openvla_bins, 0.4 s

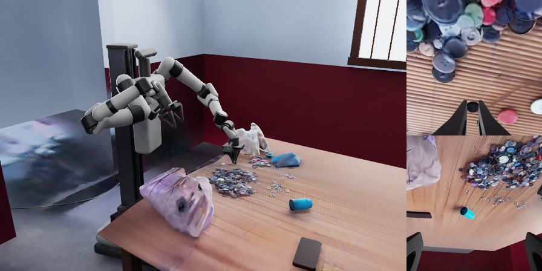R -115 -58 1618, 53 84 10, 32 -31 90, 89. L 166 135 1902, 7 96 29, -91 -6 42, 10. Camera 811, 0 -94 -34

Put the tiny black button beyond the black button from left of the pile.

128 128 128 128 128 128 253 154 121 147 128 110 126 8
